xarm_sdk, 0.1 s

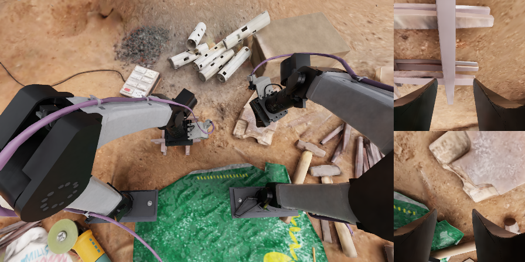R 276 -266 181, 20 13 -97, 51 -86 -1, 46. L 235 83 103, -3 -11 -99, -100 -3 3, 46. Camera 51 -1 676, 36 -2 -93, -3 -100 1
right.set_servo_cartesian([276.0, -265.7, 180.7, -179.5, -13.8, 30.4])
right.set_gripper_position(452)
left.set_servo_cartesian([234.8, 82.8, 103.4, 178.4, -6.1, -88.3])
left.set_gripper_position(451)

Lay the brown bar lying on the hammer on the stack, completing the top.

right.set_servo_cartesian([276.1, -265.8, 180.7, -179.6, -13.8, 30.4])
right.set_gripper_position(454)
left.set_servo_cartesian([251.4, 131.9, 165.2, 180.4, -13.3, -80.8])
left.set_gripper_position(452)
